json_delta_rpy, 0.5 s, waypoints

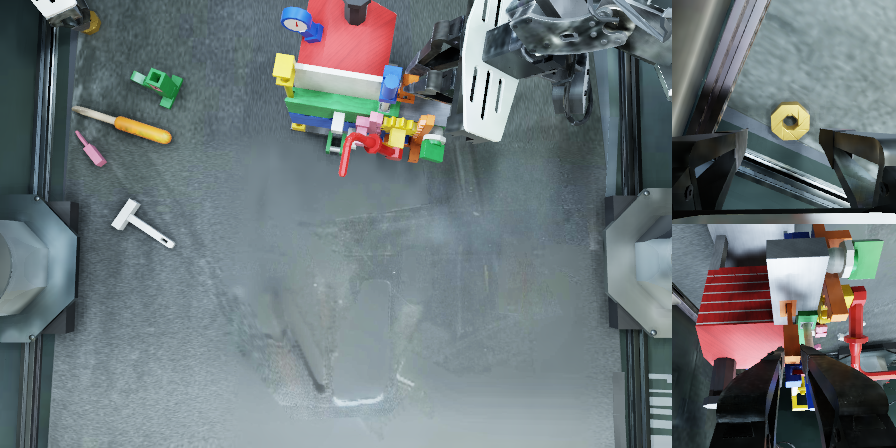R 190 -82 220, 8 48 -87, -98 18 1, 11. L 375 380 43, -1 1 -100, -90 -44 0, 54. Camera 2 -2 719, 8 1 -100, -1 -100 -1

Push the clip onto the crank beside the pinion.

{"right": {"position": {"x": 1.7, "y": 3.6, "z": -1.9}, "rotation": {"roll": 0.7, "pitch": -0.6, "yaw": 0.4}, "grip": 0.00}, "left": {"position": {"x": -0.1, "y": 0.1, "z": -0.2}, "grip": 0.90}}
